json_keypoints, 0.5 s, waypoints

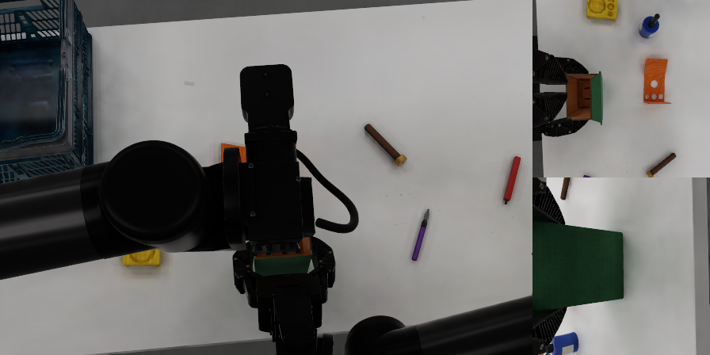R 386 -30 73, 76 -3 -65, 4 100 0, 81. L 368 -13 230, 20 -3 -98, -6 -100 2, 9. Camera 146 19 905, 39 -4 -92, -11 -99 0
{"right": {"points": [295.0, -26.3, 150.9, 384.5, -80.1, 73.1, 388.4, 20.9, 73.4]}, "left": {"points": [343.9, -9.0, 347.5, 367.6, -27.2, 230.3, 369.4, 1.5, 229.8]}}

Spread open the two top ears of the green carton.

{"right": {"points": [292.2, -25.0, 148.8, 381.9, -70.8, 70.6, 384.8, 15.1, 71.0]}, "left": {"points": [345.3, -26.3, 342.6, 369.9, -37.2, 225.2, 370.4, -17.2, 225.2]}}
